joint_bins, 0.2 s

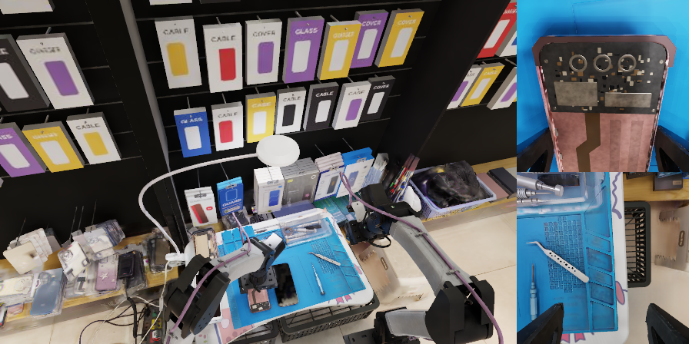R joints -1 73 61 -60 -1 -1, 273 -312 168, 33 1 -94, 0 -100 -1, 54. L joints -51 119 80 -52 -1 -50, 233 25 15, -1 3 -100, -1 -100 -3, 67. Camera -139 99 1000, 66 -14 -74, -21 -98 0

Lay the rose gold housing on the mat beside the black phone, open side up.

128 128 128 128 128 128 154 128 128 128 128 128 128 179
